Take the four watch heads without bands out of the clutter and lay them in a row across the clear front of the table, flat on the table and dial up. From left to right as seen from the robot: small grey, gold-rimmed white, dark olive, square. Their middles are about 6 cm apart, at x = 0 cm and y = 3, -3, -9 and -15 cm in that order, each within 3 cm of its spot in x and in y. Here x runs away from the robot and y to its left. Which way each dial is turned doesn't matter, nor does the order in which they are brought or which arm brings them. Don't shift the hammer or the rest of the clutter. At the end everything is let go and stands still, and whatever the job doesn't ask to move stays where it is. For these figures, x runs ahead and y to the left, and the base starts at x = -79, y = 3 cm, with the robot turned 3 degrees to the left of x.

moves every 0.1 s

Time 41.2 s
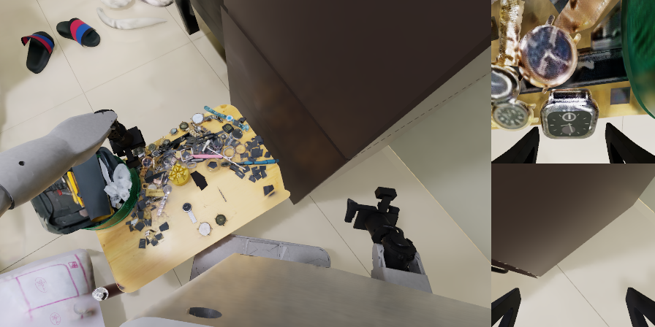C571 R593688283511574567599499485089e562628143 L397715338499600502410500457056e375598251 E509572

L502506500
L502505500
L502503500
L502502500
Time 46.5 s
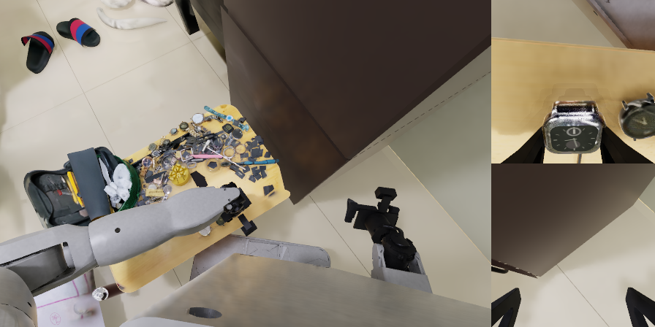C571 R593688283511574567599499485089e562628143 L490715282500600502418501442045e398625237 E509572

L501505497500500501514
L501503497500500500511
L502502497500500500507
L500502497
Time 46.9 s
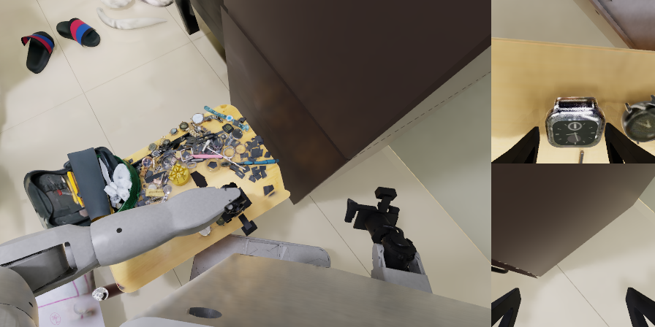C571 R593688283511574567599499485089e562628143 L490716282499600503418501442055e398626236 E509572

L500501497
L501501497
L500501497
L500501498
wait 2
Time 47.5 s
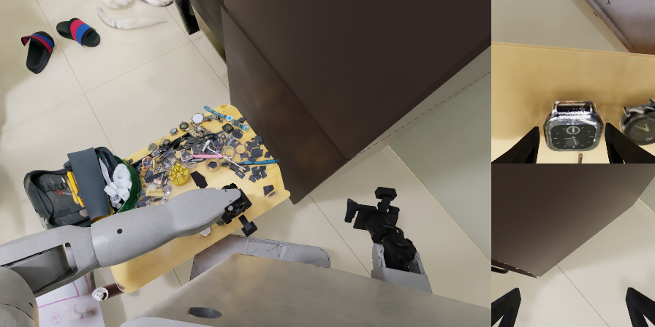C571 R593688283511574567599499485089e562628143 L490716282499600503418501442055e398626236 E509572

hold
L498489501
L495478502
L485464511
L471457523
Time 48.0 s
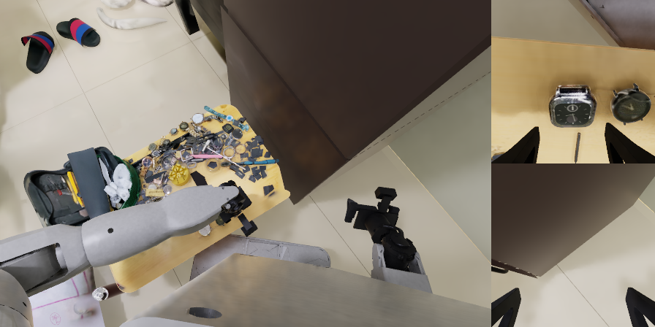C571 R593688283511574567599499485089e562628143 L489707282500600501418501442055e394623237 E509572

L452470536501496501500
L443485545502492502500
L437497545501491503500
L438500542500491502500
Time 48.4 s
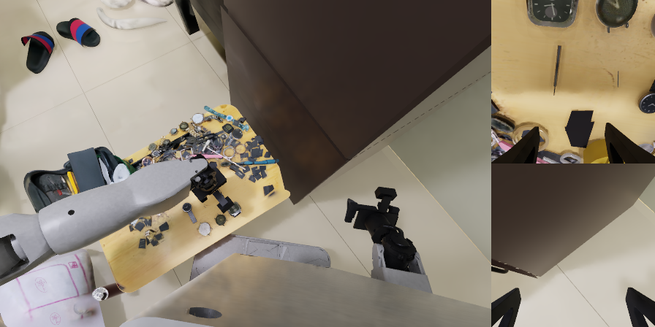C571 R593688283511574567599499485089e562628143 L469700299499600503425501434055e384612240 E509572

L440500543501491502500
L439500544501491502500
L440500543501492502500
L440499544501491502500
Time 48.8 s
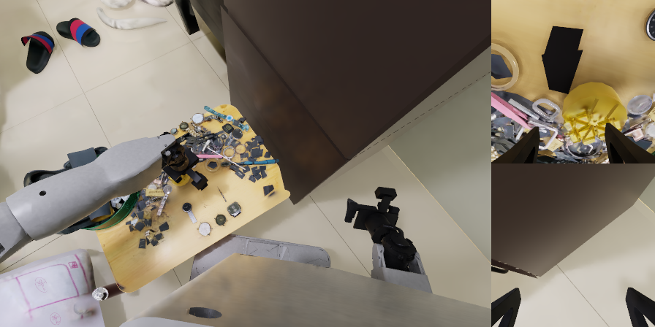C571 R593688283511574567599499485089e562628143 L449701313497600503432501426055e378606242 E509572

L441498545501491502500
L441497545501491501500
L442497546501491501500
L441497545501491502500
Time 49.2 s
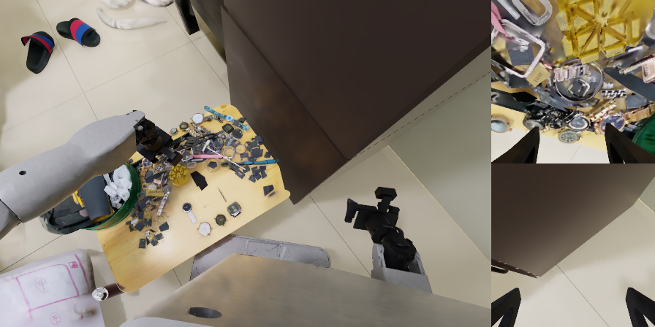C571 R593688283511574567599499485089e562628143 L423702332495600503443500418055e376601246 E509572

L451500539501492501500
L462503533501493500500
L480512519501497500500
L496521508
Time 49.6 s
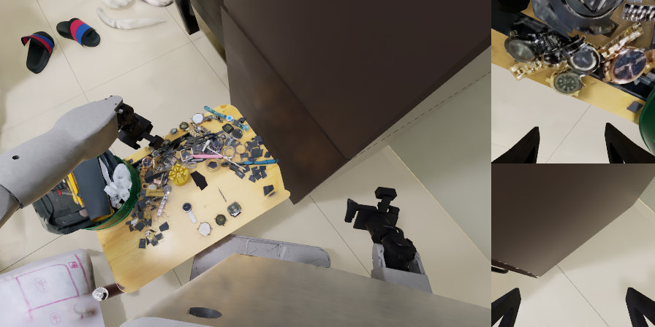C571 R593688283511574567599499485089e562628143 L407703343492600504451500413055e377601249 E509572

L506521500
L507517499
L502508502
L499503504
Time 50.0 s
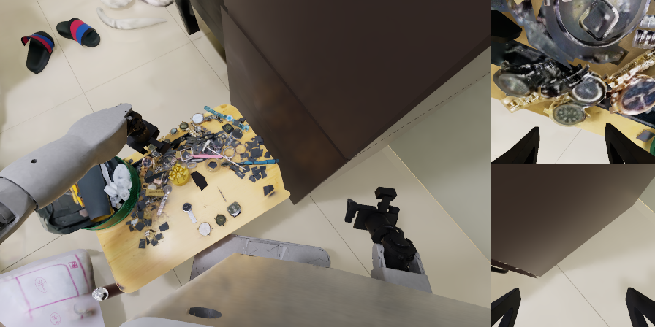C571 R593688283511574567599499485089e562628143 L410711341494600503450500414055e381606250 E509572

L499500503
L499498504
L499498503
L499498504
L499497504
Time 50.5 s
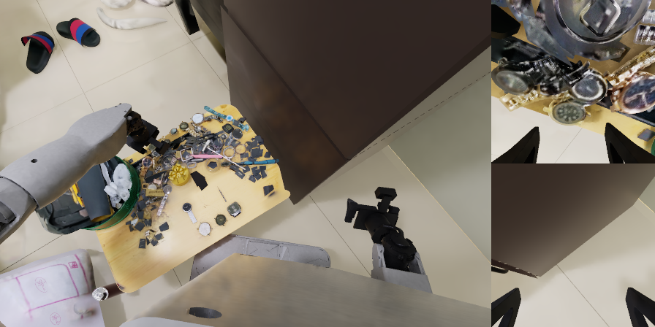C571 R593688283511574567599499485089e562628143 L410711342493600504450500414055e381606250 E509572

L500498503
hold
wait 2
L499503501
L499505502
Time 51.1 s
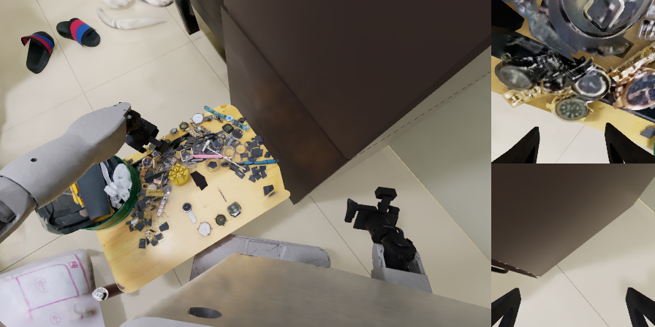C571 R593688283511574567599499485089e562628143 L410711342494600504449500414055e381606250 E509572

L499505501
L502506500
L503508500
L501507500
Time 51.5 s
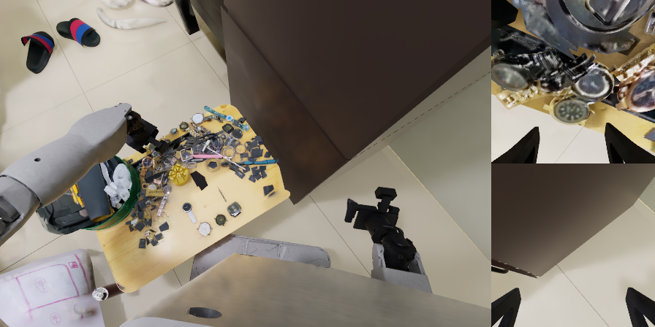C571 R593688283511574567599499485089e562628143 L409713343493600504450500414055e382607251 E509572

L502507500
L502507500
L502506500
L502506499
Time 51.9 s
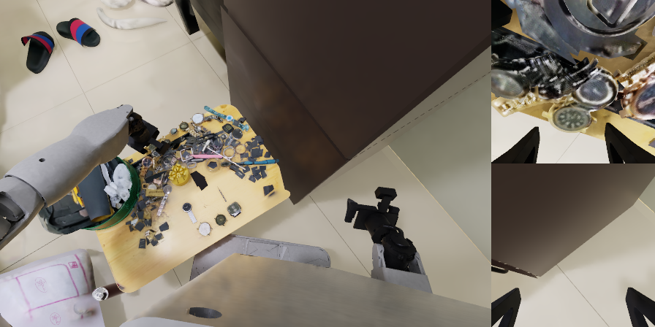C571 R593688283511574567599499485089e562628143 L409715343493600504450500414055e383608251 E509572

L502506500
L501506499
L502505499
L502503499
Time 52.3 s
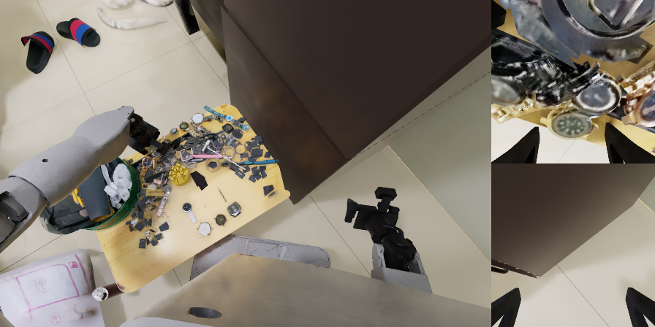C571 R593688283511574567599499485089e562628143 L409717343493600504450500414055e384609251 E509572

L501502500
hold
hold
L502501499
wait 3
L500500500500499500495
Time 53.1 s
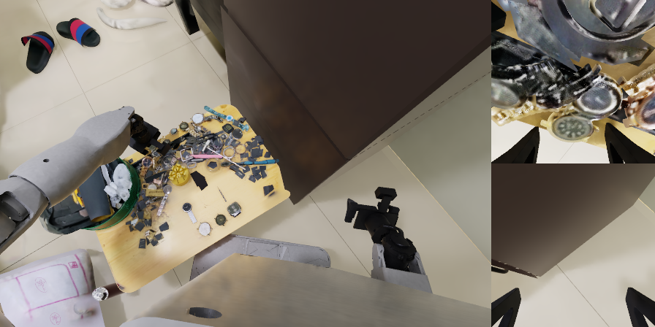C571 R593688283511574567599499485089e562628143 L409717343493600504450500414055e384609251 E509572

L500500500500499500495
L500500500500500500490
L500501499500500500490
L499500500500499500490
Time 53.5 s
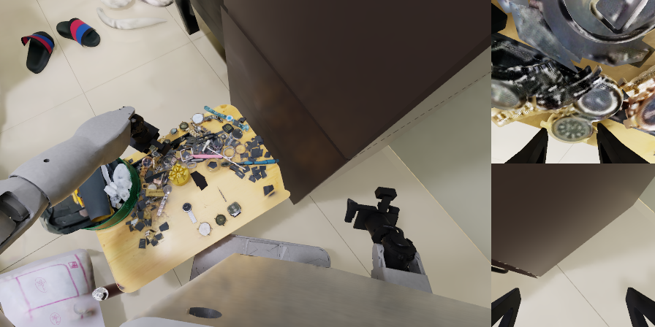C571 R593688283511574567599499485089e562628143 L409717343493600504450500414041e384609251 E509572

L500500500500500500490
L500500500500500500495
L500500500500500500490
L500500500500500500495
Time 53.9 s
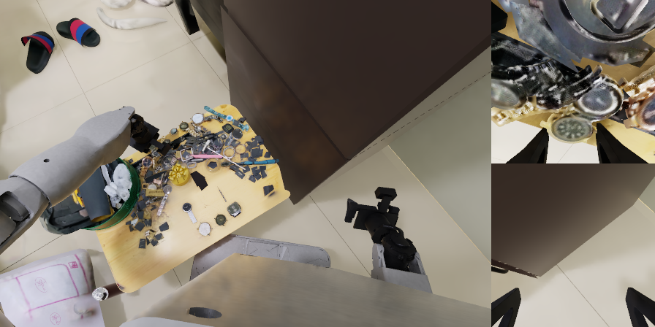C571 R593688283511574567599499485089e562628143 L409717343493600504450500413040e384609251 E509572

L500500500500500500495
L500500500500500500495
L500500500500500500505
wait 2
L499495499
L497490498
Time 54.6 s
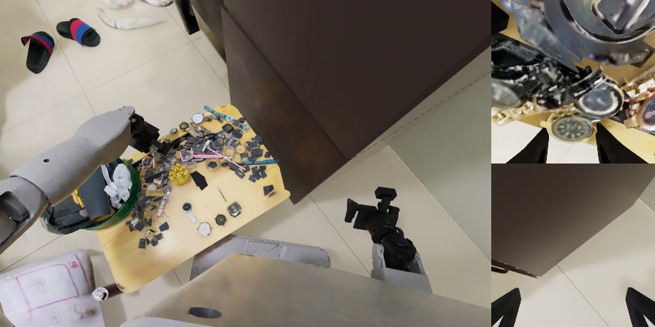C571 R593688283511574567599499485089e562628143 L409717343493600504450500414040e384609251 E509572

L497476499
L495465499
L501461484500502501500
L509464468500504501500
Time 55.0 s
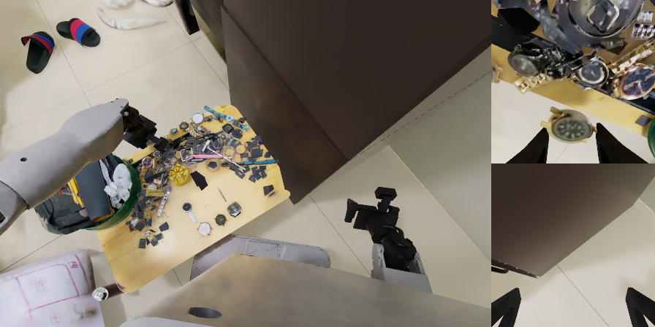C571 R593688283511574567599499485089e562628143 L411705343494600506449502414040e378603249 E509572

L520483445499506500500
L523499434498507501500
L526506431498507501500
L529505433499507500500
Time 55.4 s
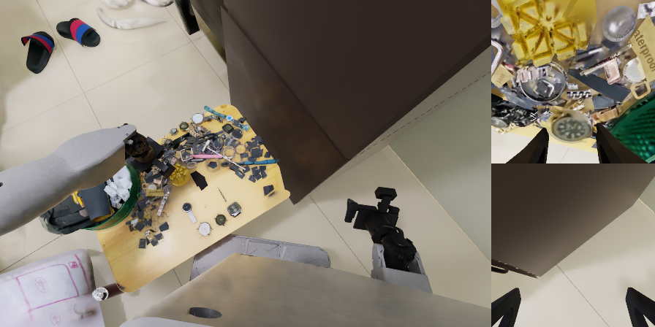C571 R593688283511574567599499485089e562628143 L421701320494600505442501418040e369594240 E509572

L528502436500507500500
L525501437499508501500
L524501437499508501500
L527501437500507500500
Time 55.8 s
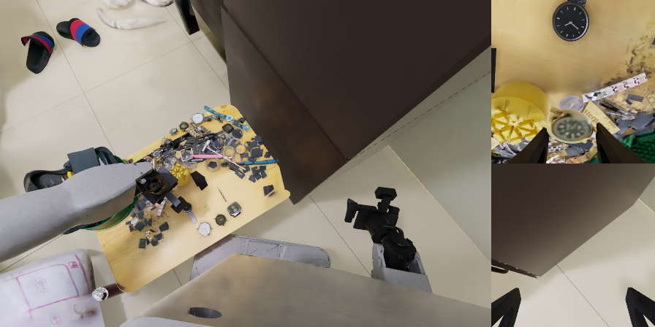C571 R593688283511574567599499485089e562628143 L435702293495600506433501425040e366591232 E509572

L529501437500507500500
L528502436499507500500
L527504443499507500500
L525505448499506500500
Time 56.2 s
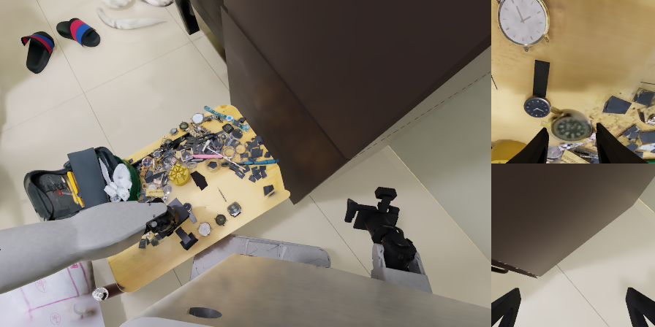C571 R593688283511574567599499485089e562628143 L445703270494600507426500433040e365591226 E509572

L521512461499503499500
L516518471
L511524480
L508526484
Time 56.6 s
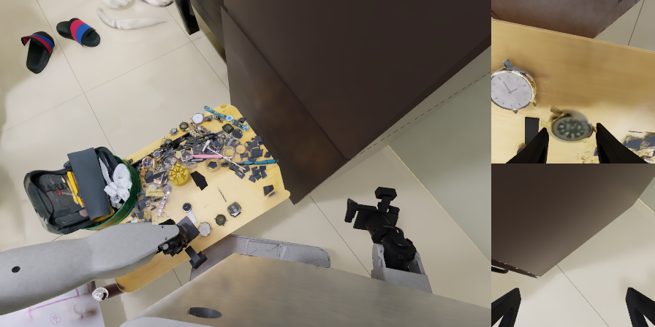C571 R593688283511574567599499485089e562628143 L451710259496600506425501434040e369597222 E509572

L505522489
L503517494e508512490
L501511499e506508493
L500508499
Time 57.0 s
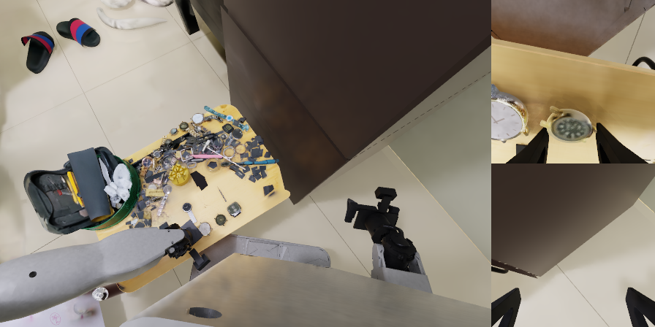C571 R593688283511574567599499485089e562628143 L452716257495600506425501434040e371601219 E509572

L500505497500500500514
L500502499500500500512
L500501499500501500507
hold
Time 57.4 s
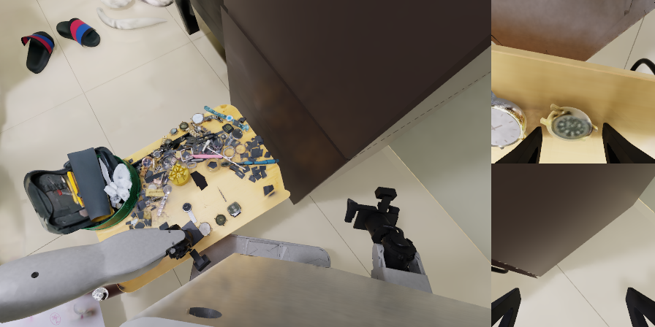C571 R593688283511574567599499485089e562628143 L452717257496600506425501434051e372602219 E509572

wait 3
L499491499
L498481498
L501466499
L498455503
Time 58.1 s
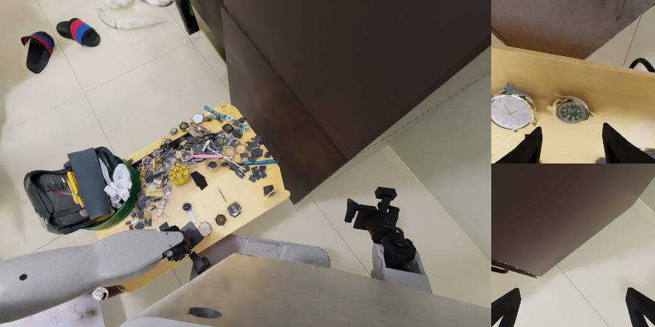C571 R593688283511574567599499485089e562628143 L454709256496600506424501434051e369598220 E509572

L508449513500501500500
L517447519499502499500
L523450525499502498500
L526452528500503498500
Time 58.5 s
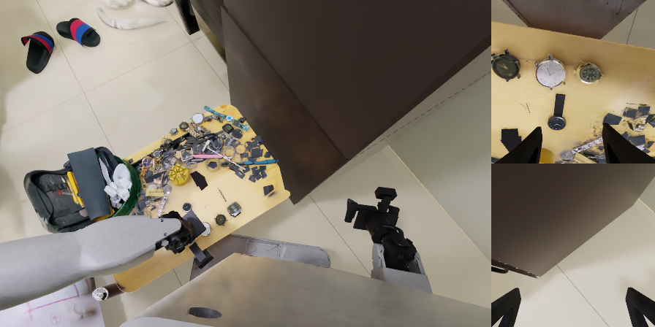C571 R593688283511574567599499485089e562628143 L458691261496600504423500436051e367594224 E509572

L519465520
L515475515500501498500
L508488506
L503496502
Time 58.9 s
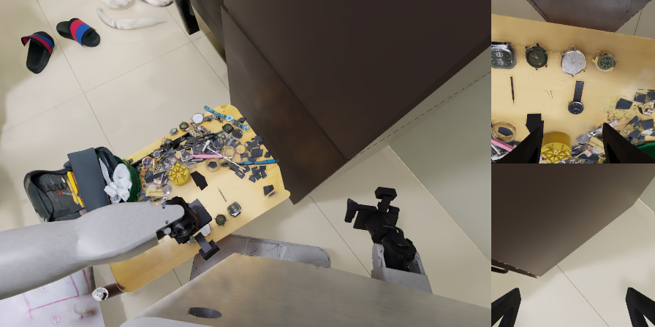C571 R593688283511574567599499485089e562628143 L464680267498600504422501438051e368595228 E509572

hold
hold
hold
hold
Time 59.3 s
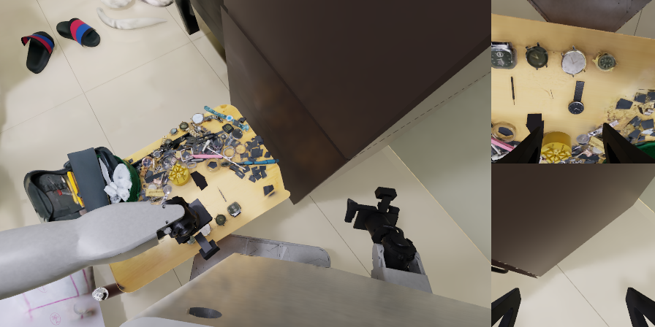C571 R593688283511574567599499485089e562628143 L464680267498600504422501438051e368595228 E509572

hold
hold
hold
hold
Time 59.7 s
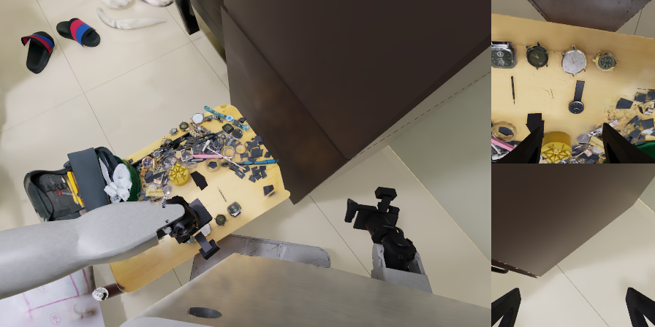C571 R593688283511574567599499485089e562628143 L464680267498600504422501438051e368595228 E509572

hold
hold
hold
hold
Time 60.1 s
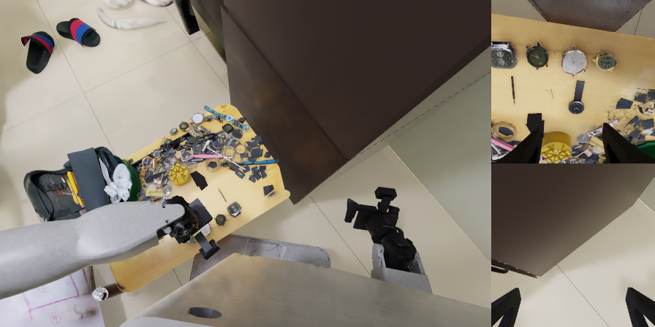C571 R593688283511574567599499485089e562628143 L464680267498600504422501438051e368595228 E509572

done
